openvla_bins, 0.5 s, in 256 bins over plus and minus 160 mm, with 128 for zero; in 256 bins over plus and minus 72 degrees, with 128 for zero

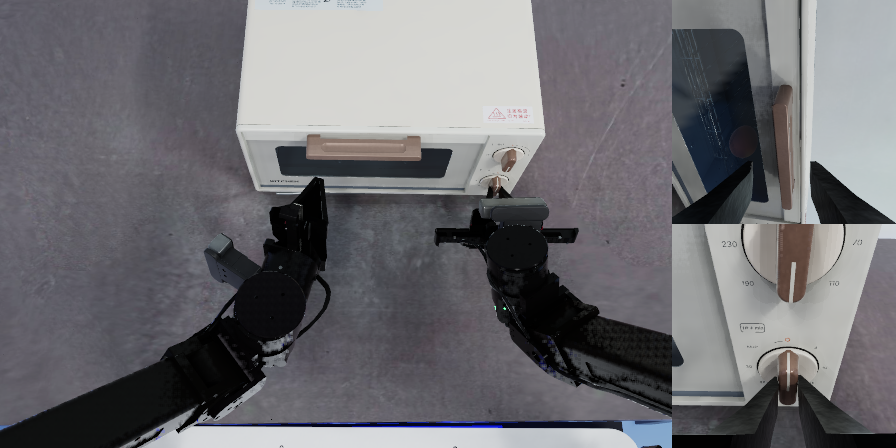R 212 -39 818, 2 -72 69, 100 0 -3, 12. L -21 -32 693, 28 -83 49, 3 -50 -87, 35. Camera 831, -2 -36 -93

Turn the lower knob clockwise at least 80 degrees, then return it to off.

128 128 128 130 68 184 0 128 128 128 128 128 128 99
